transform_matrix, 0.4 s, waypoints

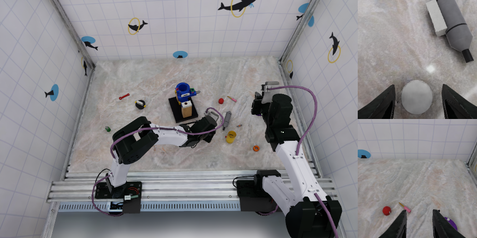R 328 -297 242, 94 2 -34, 2 -100 0, 26. L 285 -104 34, 57 -42 -71, -58 -81 1, 46. Camera -174 2 945, 49 4 -87, 0 -100 -4
right matrix: 0.339 0.019 0.941 0.328 0.007 -1.000 0.018 -0.297 0.941 0.001 -0.339 0.242; gripper: 0.026
left matrix: 0.576 -0.584 0.572 0.285 -0.409 -0.812 -0.417 -0.104 0.708 0.007 -0.707 0.034; gripper: 0.046

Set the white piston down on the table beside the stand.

right matrix: 0.339 0.020 0.940 0.328 0.007 -1.000 0.018 -0.297 0.941 0.000 -0.339 0.242; gripper: 0.025
left matrix: 0.577 -0.583 0.572 0.286 -0.408 -0.812 -0.417 -0.104 0.708 0.007 -0.707 0.034; gripper: 0.031
